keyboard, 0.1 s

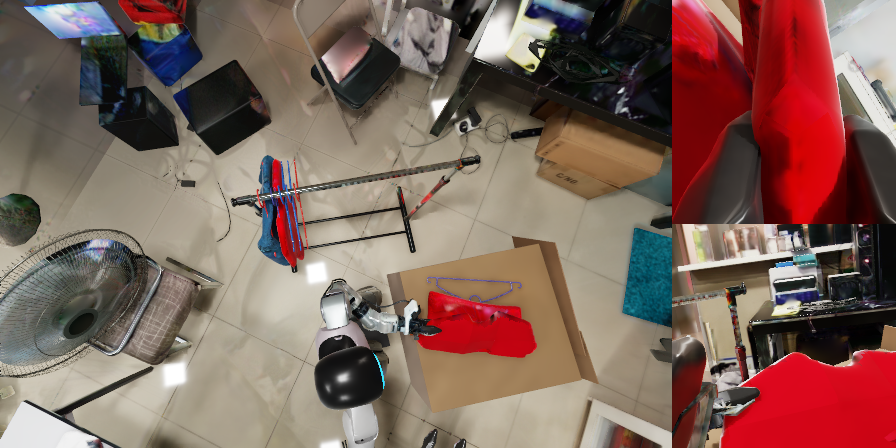R 314 993 -421, 40 -26 88, 92 14 -38, 72. L 336 1130 -142, 100 -5 -6, -8 -82 -56, 22. Camera 1222, 0 98 18, 100 0 0

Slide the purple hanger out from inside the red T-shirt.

L> f6 w5 k3 j1 x22
